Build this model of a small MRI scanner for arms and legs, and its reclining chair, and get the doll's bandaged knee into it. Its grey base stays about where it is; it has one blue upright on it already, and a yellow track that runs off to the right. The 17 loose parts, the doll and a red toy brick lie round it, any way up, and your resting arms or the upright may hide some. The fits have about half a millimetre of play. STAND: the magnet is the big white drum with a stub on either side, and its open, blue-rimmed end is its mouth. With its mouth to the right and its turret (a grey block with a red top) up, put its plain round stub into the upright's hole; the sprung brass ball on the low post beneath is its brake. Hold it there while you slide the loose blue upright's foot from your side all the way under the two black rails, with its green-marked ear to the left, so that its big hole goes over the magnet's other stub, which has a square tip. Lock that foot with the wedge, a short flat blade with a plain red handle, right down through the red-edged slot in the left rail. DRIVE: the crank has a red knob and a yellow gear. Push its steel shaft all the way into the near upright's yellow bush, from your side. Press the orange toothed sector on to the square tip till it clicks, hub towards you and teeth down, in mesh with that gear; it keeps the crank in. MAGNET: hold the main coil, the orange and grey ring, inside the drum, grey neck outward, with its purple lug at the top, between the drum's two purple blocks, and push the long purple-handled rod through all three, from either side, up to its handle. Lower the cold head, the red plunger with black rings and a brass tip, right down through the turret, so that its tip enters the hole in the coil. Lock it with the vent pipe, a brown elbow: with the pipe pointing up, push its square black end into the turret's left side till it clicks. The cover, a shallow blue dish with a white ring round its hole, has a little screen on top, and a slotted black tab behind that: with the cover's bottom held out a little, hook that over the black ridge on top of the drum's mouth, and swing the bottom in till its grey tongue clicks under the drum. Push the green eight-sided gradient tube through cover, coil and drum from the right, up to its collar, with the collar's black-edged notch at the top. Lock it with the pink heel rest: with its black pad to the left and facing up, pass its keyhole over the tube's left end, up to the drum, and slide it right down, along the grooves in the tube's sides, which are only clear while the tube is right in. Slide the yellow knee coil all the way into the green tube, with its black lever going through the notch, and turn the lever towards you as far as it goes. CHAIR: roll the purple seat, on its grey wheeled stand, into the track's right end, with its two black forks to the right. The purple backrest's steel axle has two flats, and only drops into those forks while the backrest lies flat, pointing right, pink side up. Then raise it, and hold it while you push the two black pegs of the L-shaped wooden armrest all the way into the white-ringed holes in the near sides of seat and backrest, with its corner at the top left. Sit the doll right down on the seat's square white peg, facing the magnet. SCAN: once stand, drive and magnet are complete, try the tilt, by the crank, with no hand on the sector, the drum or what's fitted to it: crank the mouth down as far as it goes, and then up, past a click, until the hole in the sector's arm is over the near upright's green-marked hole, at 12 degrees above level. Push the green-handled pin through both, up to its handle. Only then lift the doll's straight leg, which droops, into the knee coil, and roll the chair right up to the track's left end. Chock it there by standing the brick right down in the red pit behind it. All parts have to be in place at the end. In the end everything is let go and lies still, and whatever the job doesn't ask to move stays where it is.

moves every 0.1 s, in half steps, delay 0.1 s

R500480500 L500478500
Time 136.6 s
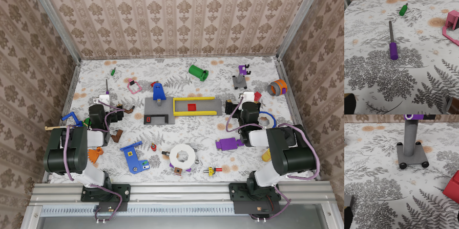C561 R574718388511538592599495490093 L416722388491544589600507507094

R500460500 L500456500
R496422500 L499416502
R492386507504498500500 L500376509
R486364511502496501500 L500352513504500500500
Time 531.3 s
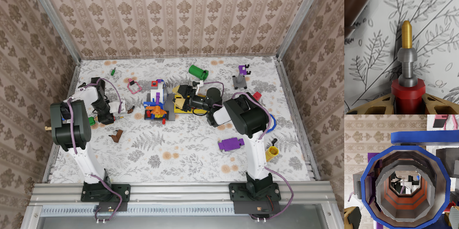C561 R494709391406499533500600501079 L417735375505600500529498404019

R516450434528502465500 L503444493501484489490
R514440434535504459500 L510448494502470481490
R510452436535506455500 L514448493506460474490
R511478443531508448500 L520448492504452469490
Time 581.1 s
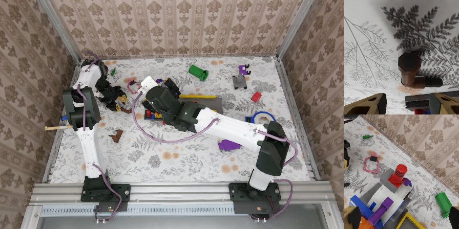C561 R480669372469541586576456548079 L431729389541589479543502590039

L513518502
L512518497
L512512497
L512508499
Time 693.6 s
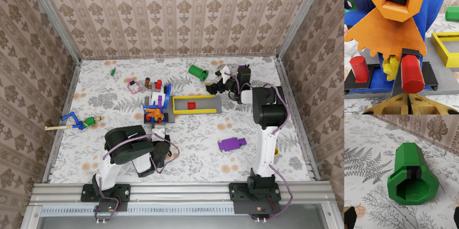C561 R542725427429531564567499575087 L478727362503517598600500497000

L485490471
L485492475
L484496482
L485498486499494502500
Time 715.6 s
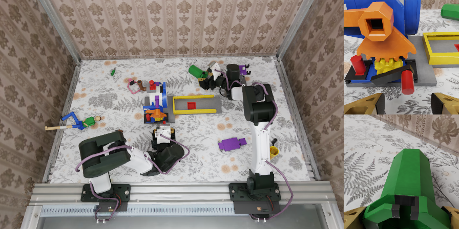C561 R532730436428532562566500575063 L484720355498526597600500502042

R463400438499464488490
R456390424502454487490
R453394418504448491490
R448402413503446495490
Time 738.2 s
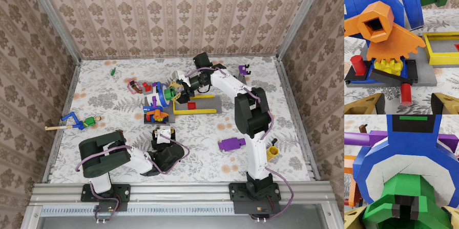C561 R492703389412545488486500599063 L484720355498526597600500502042

R513504502493498501490
R513504502493498501490
R512504499494500504490
R509502500494500504490
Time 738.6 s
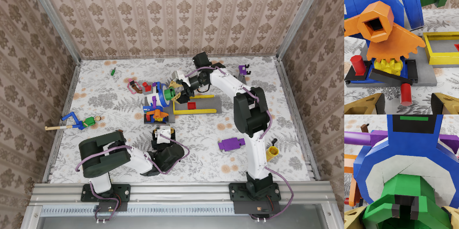C561 R492704389412545486484500599063 L484720355498526597600500502042

R509502500496500505490
R507504499
R504504500
R503504499
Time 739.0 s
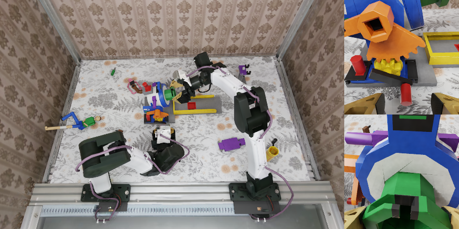C561 R492703389411544485484502599063 L484720355498526597600500502042

R502506496
R501504498
R501504498
R498504499
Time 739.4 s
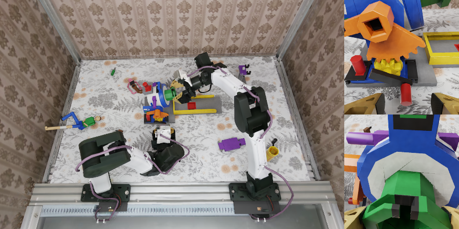C561 R493703389411542485484503599063 L484720355498526597600500502042

R498504499
hold
hold
hold
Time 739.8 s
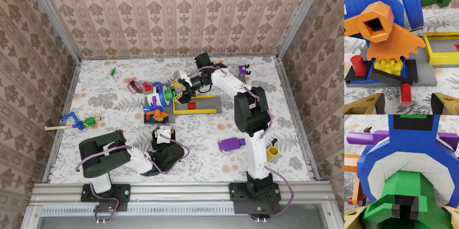C561 R493704389411542485484502599063 L484720355498526597600500502042

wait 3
R500502500500500500490
hold
R500502500499502502490
R500502500
hold
R499496502
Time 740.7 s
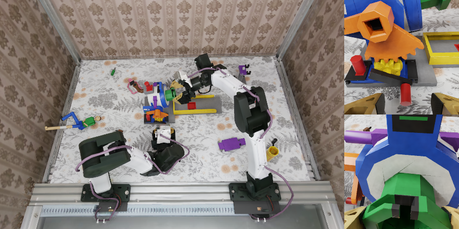C561 R493705389410541485484501599063 L484720355498526597600500502042

R500496500499502502490
R500496500
R500496500
R500492500502504501490
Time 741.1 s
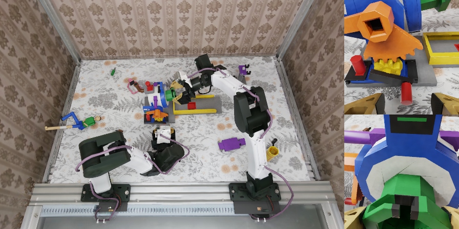C561 R493705389410540485484502599063 L484720355498526597600500502042

R497492496
R495492496
R496492500
R496492500
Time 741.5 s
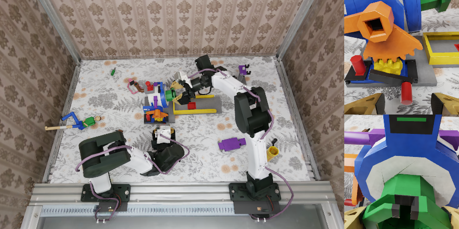C561 R493705389409540486486503599063 L484720355498526597600500502042

R496492498504502502490
R496492498
R496492498
R496492500504502500490
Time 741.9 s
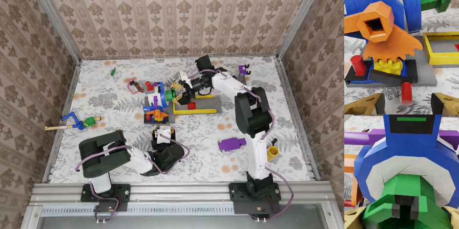C561 R493705389409539487487503599063 L484720355498526597600500502042

R496492498
R496492498505504498490
R496494500
R496494500
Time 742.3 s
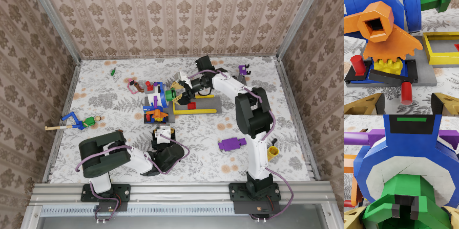C561 R493705389409540489488502599063 L484720355498526597600500502042

R496494500503502499490
R497494501
R500494500504502497490
R500494500
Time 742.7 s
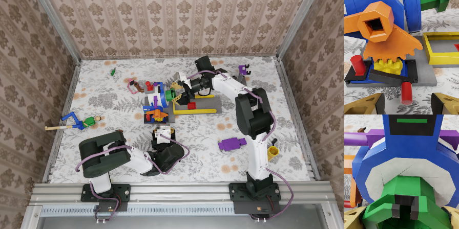C561 R492705389410541490490502599063 L484720355498526597600500502042

R500494500502502496490
R502494501
R502494501
R502496501499500497490
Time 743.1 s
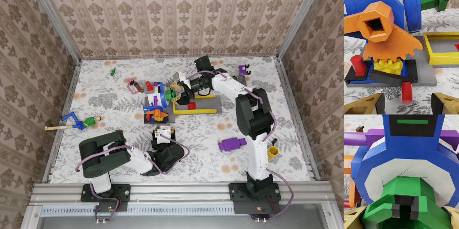C561 R492705389410543491490501600063 L484720355498526597600500502042

R500496500
R500496500499498497490
R497494501
R496496503500494500490
R493498501501492503490
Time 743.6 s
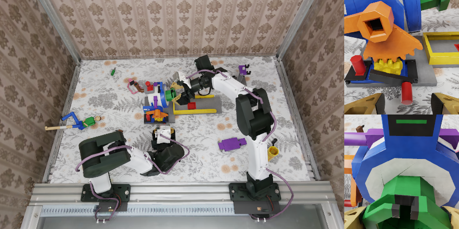C561 R492705389411544491491502600063 L484720355498526597600500502042

R491500500500492504490
R491506500499492506490
R491510500499492506490
R491510500499492506490
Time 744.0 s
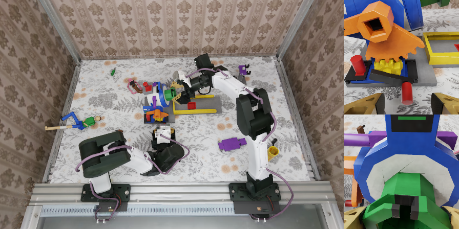C561 R493703389411545491490502600063 L484720355498526597600500502042

R490510502499492506490
R491510500498494508490
R491510500497496505490
R496508500
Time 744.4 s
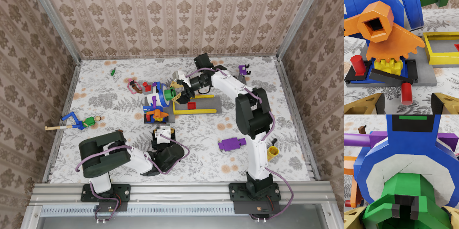C561 R492703389411544489488501599063 L484720355498526597600500502042

R496508500
R497506501
R498506499
R500504500
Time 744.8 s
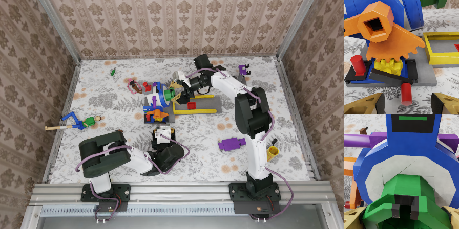C561 R492704389410543488487502599063 L484720355498526597600500502042

R500504500
R500504500
R500504500
hold
R500504500
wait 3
R493504501500500496490
R488504501500500491490
R484504501501500489490
R486502502500502487490
R488502501498502490490
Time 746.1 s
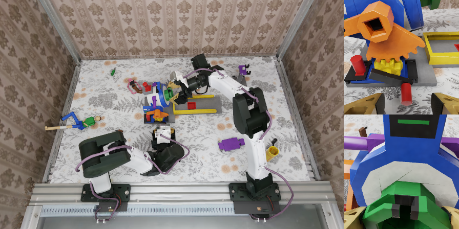C561 R489704389411544487486501599063 L484720355498526597600500502042

R488504501499502493490
R487504500
R482504500
R482504500
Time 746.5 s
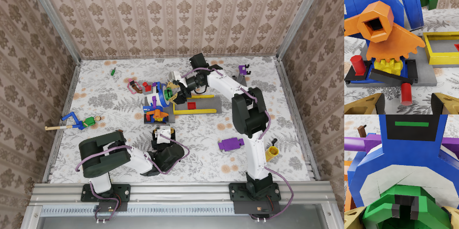C561 R488704389412546487487502599063 L484720355498526597600500502042

R482504500
R484504501
R491502500
R491502500
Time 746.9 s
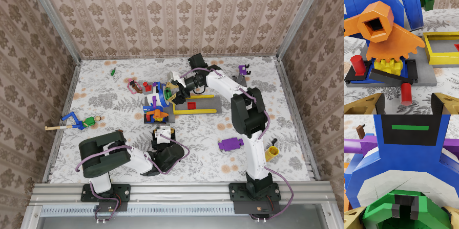C561 R487705389412546487487502599063 L484720355498526597600500502042

R493502501
R493502501
R493502501
R493502501
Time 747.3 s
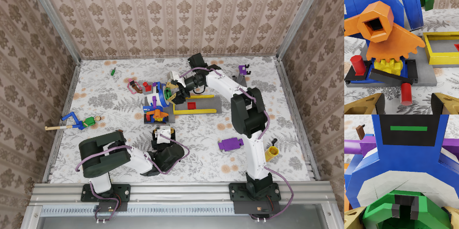C561 R487705389413547487487503599063 L484720355498526597600500502042

R493502501
R493502501
R493502501
R493502501
R493502501
R488504501
R482506500
R478506500
R475508501
R475508501
R476508500
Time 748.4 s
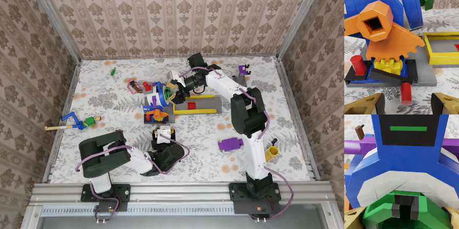C561 R487705389413547488488503599063 L484720355498526597600500502042

R476508500
R476508500
R476508500
R476508500
R476508500
R476508500
R476508500
R476508500
R476508500
R476508500
R476508500
R483506503
R491504505504500502490
R491504505
R496502505
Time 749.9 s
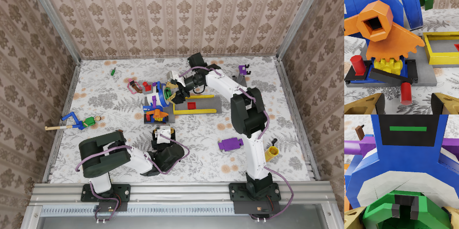C561 R487705389413548488488504599063 L484720355498526597600500502042

R499500506502500501490
R499502506502500501514
R499502506502500501513
R499502506504500502512
R498504504
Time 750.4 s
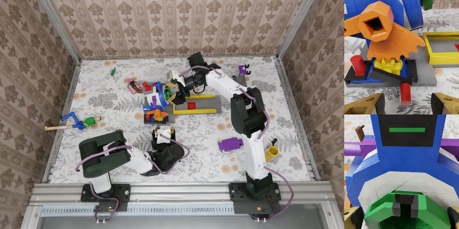C561 R487704389413548487488505599074 L484720355498526597600500502042

R498504504
R498504504
R500504504504502502500
R502504505
R502504505504504500500
R505504504506506501500
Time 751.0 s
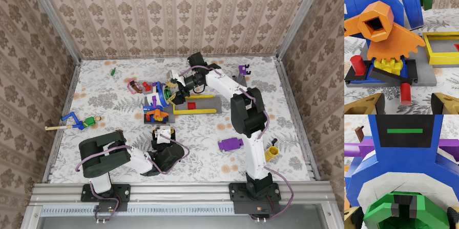C561 R487704390413547488489505599074 L484720355498526597600500502042

R505504504507506499500
R506502501505508498500
R508500497504508495500
R508498497504510495500
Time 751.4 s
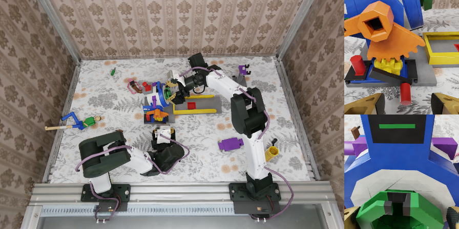C561 R487705391412546490490503599074 L484720355498526597600500502042

R511498496505510494500
R512496497503510493500
R513496495503510493500
R513494495502512492500
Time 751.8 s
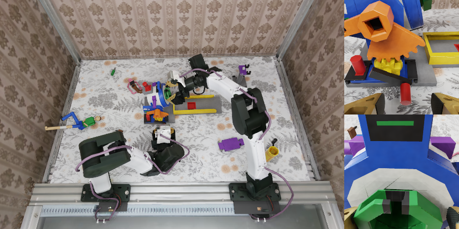C561 R487705391411546492492501600074 L484720355498526597600500502042

R514494493504512491500
R513494491502512490500
R513494491502510492500
R513492491499508493500
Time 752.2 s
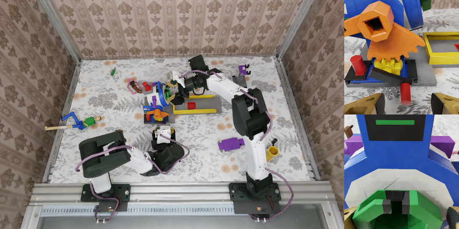C561 R487706391412547495495500600074 L484720355498526597600500502042

R513492491499506493500
R515492492499506493500
R515492492499506493500
R513492491499506493500
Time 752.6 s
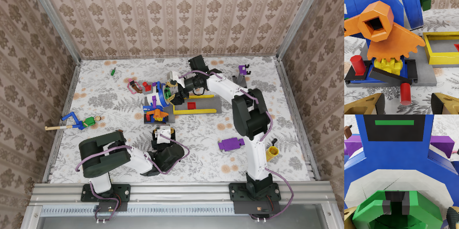C561 R487706391412547496495500600074 L484720355498526597600500502042

R514492489498504495500
R514490493
R512490497
R513492500
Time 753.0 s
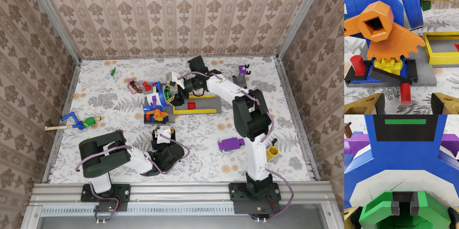C561 R487706390413549497496499600074 L484720355498526597600500502042

R513492502
R510494502
R507496503
R505500503
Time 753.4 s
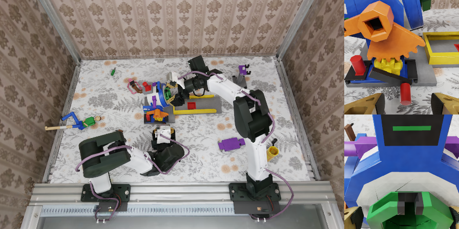C561 R487705389413550497496500600074 L484720355498526597600500502042

R505500504
R505498504
R503498504
hold
hold
